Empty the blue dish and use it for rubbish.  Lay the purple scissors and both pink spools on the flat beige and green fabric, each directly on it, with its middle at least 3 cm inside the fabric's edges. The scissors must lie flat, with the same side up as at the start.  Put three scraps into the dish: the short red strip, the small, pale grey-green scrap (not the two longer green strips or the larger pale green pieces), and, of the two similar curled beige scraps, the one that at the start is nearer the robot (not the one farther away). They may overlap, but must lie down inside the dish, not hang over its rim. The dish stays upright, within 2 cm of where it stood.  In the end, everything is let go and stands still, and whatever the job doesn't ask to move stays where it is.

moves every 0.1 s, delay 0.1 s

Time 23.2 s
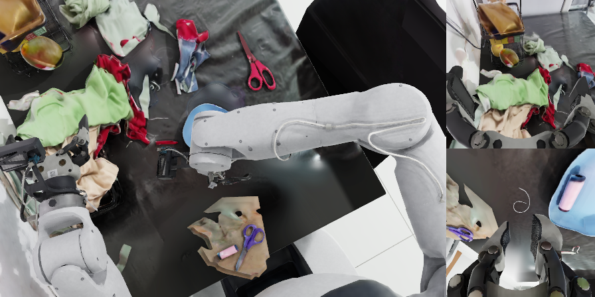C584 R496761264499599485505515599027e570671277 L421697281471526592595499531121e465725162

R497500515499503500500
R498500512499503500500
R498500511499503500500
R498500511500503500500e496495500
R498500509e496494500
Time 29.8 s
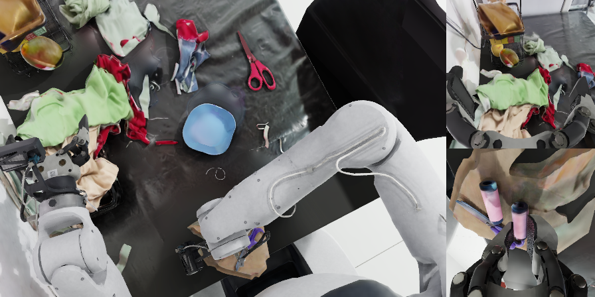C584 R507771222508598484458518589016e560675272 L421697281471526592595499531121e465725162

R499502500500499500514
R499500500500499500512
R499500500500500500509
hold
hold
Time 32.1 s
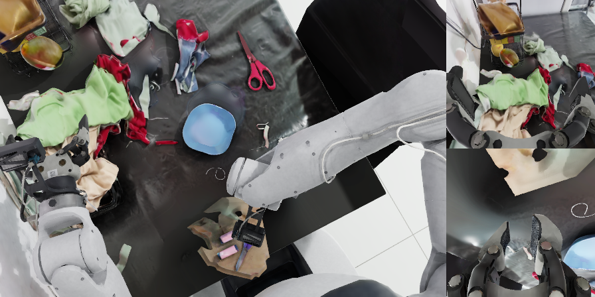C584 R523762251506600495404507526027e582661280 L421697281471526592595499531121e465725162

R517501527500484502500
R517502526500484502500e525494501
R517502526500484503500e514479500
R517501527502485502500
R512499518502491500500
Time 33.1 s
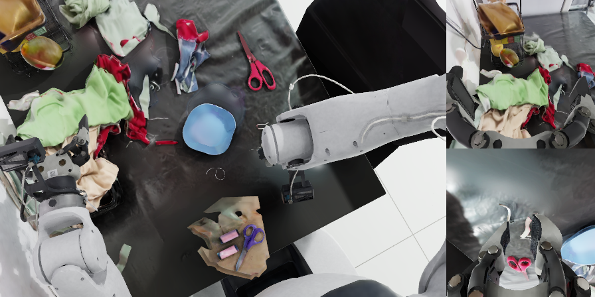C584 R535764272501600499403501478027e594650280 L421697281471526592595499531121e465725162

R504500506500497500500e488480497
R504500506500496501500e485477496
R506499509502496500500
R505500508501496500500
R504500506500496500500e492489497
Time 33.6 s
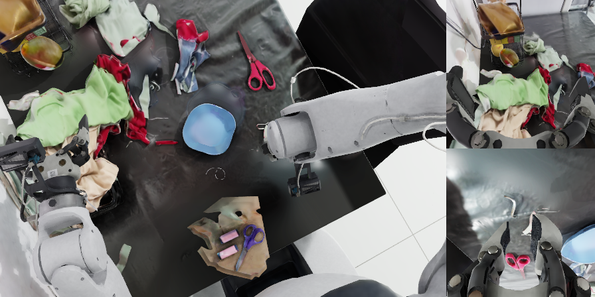C584 R536764276500600500404500471027e591643279 L421697281471526592595499531121e465725162

R503500505e490488496
R503499503
hold
hold
hold
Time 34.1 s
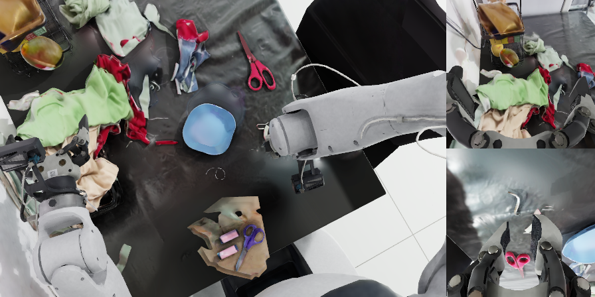C584 R537764277500600500405500468027e589640278 L421697281471526592595499531121e465725162

hold
R502510502500499500500
R504520505
R506524505
R504523503
R502519502
R501516501
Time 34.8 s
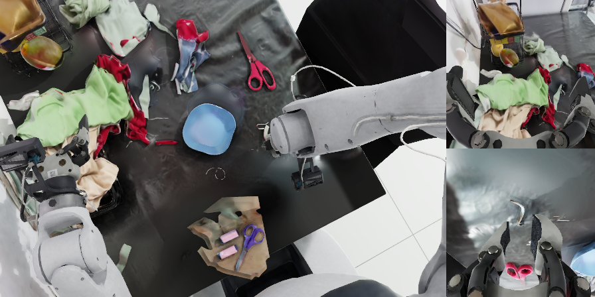C584 R539773279500600500405500468027e586646279 L421697281471526592595499531121e465725162

R501511501
R501507500
R500504501500499500474
R500502501500499500474
R500500500500500500486
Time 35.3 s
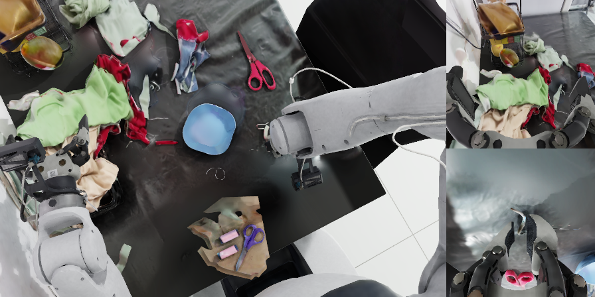C584 R539776279500600500405500467013e586648280 L421697281471526592595499531121e465725162

R500500500500500500491
R500500500500500500491
R500500501500500500491
hold
R500486501
R499472501
R493464503
R487464504
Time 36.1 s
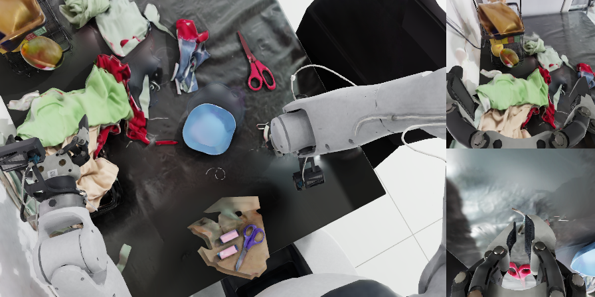C584 R539769279501600499406500467010e587644279 L421697281471526592595499531121e465725162

R490478503
R495492501
hold
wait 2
R489499503501503500491
R477499507501506500491
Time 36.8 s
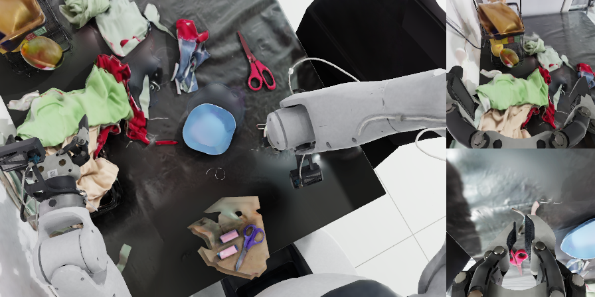C584 R535762280500600500405500468010e587639278 L421697281471526592595499531121e465725162

R468499511500507500491
R465500513500508500491
R466500512501508501491e469503495
R467500511501508501491e467501493
R467499514501507499491
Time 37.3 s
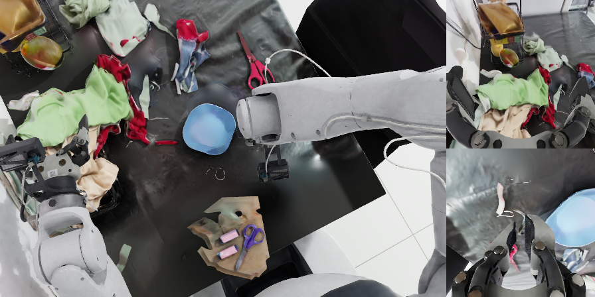C584 R521761284499600499402499481010e577642277 L421697281471526592595499531121e465725162

R467499513501507499491
R465500511501508500491
R464501511500509501491e467510488
R465502511500508501491e466509485
R471510512502508499491
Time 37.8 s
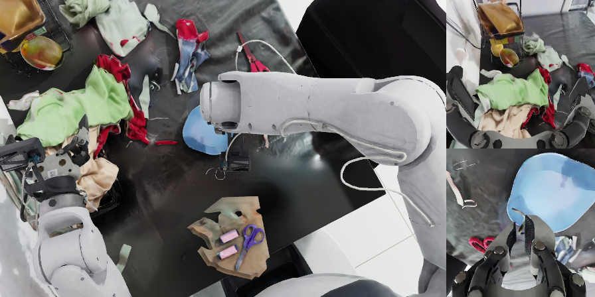C584 R503761290500600499400500498010e561647273 L421697281471526592595499531121e465725162

R477517509501509499491
R482519506500508500491
R486514504500506500491e482516489
R493513502500503500491e485509490
R498513502
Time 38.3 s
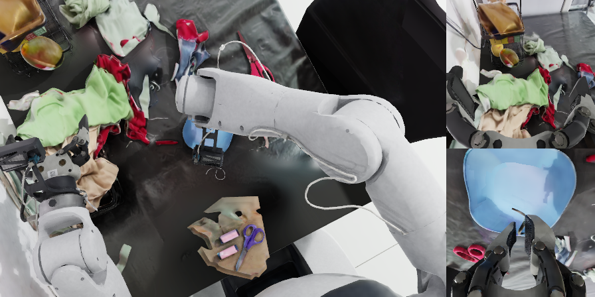C584 R493767294500600500401500512010e551657268 L421697281471526592595499531121e465725162

R501512501
R501510500
R501509501
R500508501501501500491
R500507501
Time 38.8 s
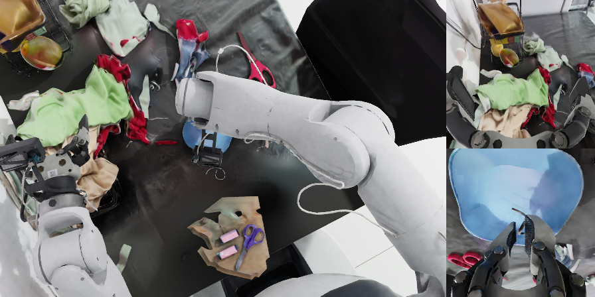C584 R493772294500600500401500512010e548660266 L421697281471526592595499531121e465725162

R500506500e494502495
R500505501e493501495
R501502502501499499514
R500499502500500500510
R500500501500500500507
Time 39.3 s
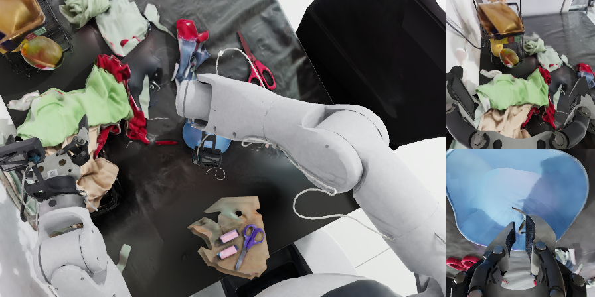C584 R493774294500600501401500513012e547661265 L421697281471526592595499531121e465725162

hold
hold
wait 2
R500487500
R500475500
R514468497500496501500
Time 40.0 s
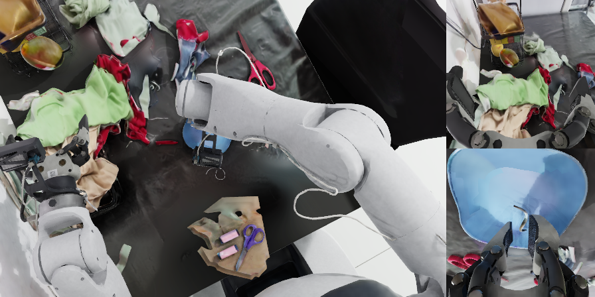C584 R493771294501600500401501512019e548658265 L421697281471526592595499531121e465725162

R529468493500491501500
R537480491500492499508
R535491491500494500508
R536499489499495500505
R536500490499496499500
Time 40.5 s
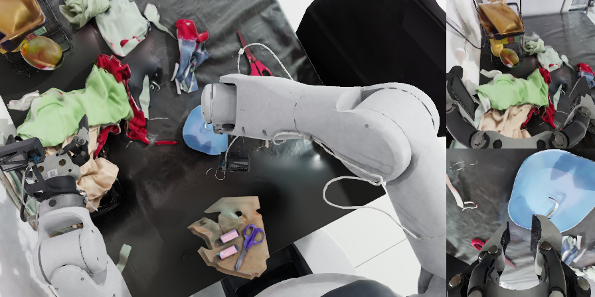C584 R505762290500600501400500501026e556642268 L421697281471526592595499531121e465725162

R532500491500496499500
R526500493500496500500
R521500494
R514499496
R511499497500498500500
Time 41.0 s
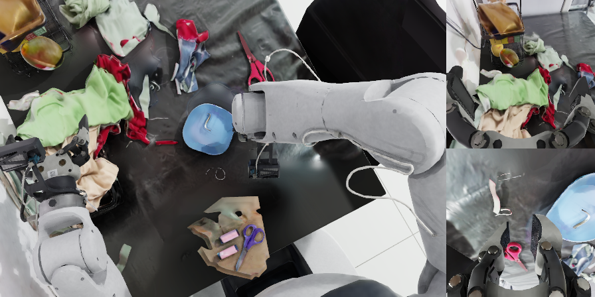C584 R520763286500600500400500494027e564635270 L421697281471526592595499531121e465725162

R510500497
R510500497
R508500498500499500500
R507500498
R507500498500499500500
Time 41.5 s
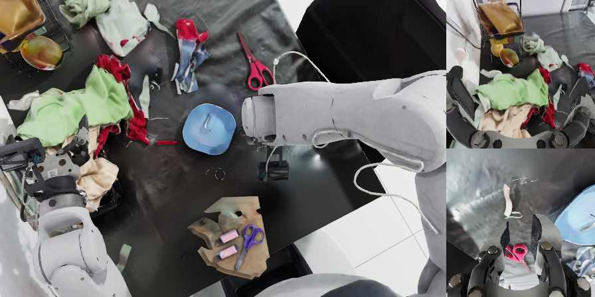C584 R525763285500600501400500491027e566634271 L421697281471526592595499531121e465725162

R507500498
R507500498
R504499499
hold
hold
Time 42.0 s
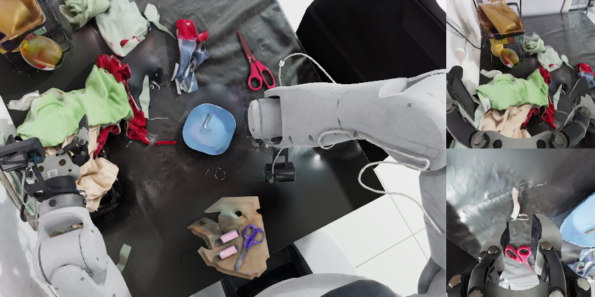C584 R527763284501600501400501490027e568633271 L421697281471526592595499531121e465725162

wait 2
R503510499499499500500
R506520498
R507524497499499500500
R505523497
R502519499
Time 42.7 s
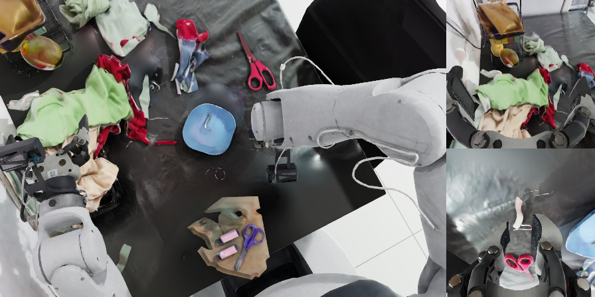C584 R529770283500600500401500488027e567637273 L421697281471526592595499531121e465725162

R501516499
R500511500
R500507500
R499503501500500500473
R499501500500500500473
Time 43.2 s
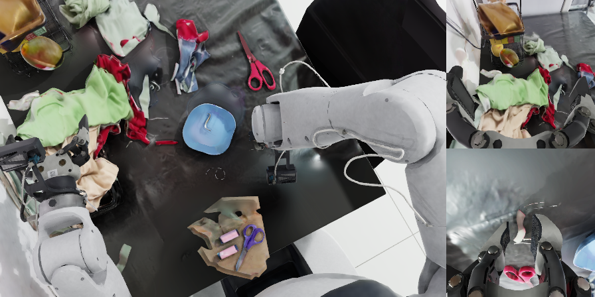C584 R530776283500600500401500489027e566642274 L421697281471526592595499531121e465725162

R500501500500500500486
R500501500500500500491
R500500500500500500491
R500500500500500500491
R500486500
R499472500
R492465502e513476497
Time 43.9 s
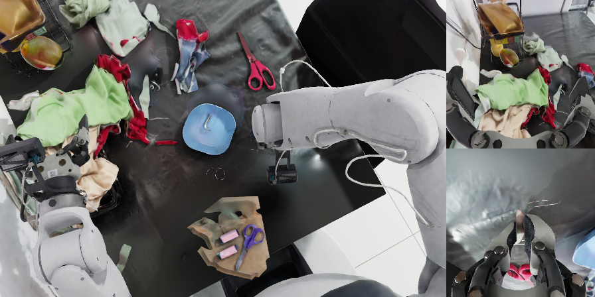C584 R530773283500600500401500488010e566640273 L421697281471526592595499531121e465725162

R487464502e511479496
R489478501
R495492501
hold
hold
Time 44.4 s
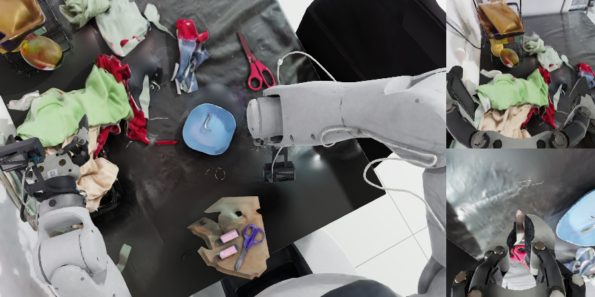C584 R526762284500600500401500488010e569634272 L421697281471526592595499531121e465725162

R486499499500504500491
R472498499500509500491
R463498500500510501492
R462499501500510500491
R461500501501510500492
R473500500501506501492
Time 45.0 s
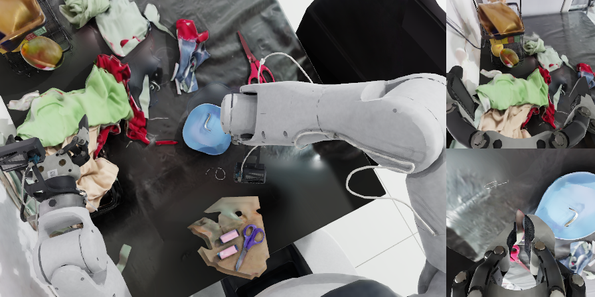C584 R515761284501600499400501504010e563637271 L421697281471526592595499531121e465725162

R477508499500507500492
R477514500500511500492
R475515498500510500492
R485510499500506500492e483511492
R492512500501503500492e488508494
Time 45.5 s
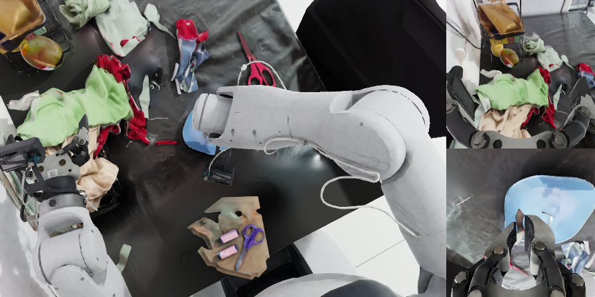C584 R501765283500600499403500522010e554646268 L421697281471526592595499531121e465725162

R499514502
R500514500
R500511500500501500492
R499509501
R499508501
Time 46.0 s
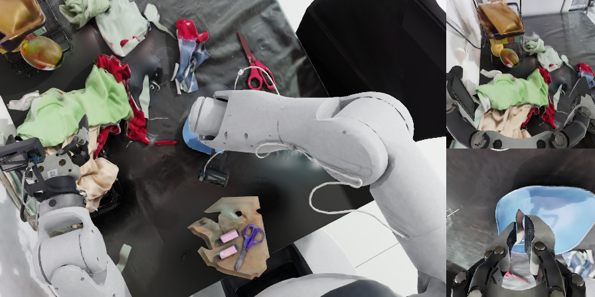C584 R500771283501600500403501525010e551650267 L421697281471526592595499531121e465725162

R500507500
R500506500
R500505501
R499504501
R500502501500501500514
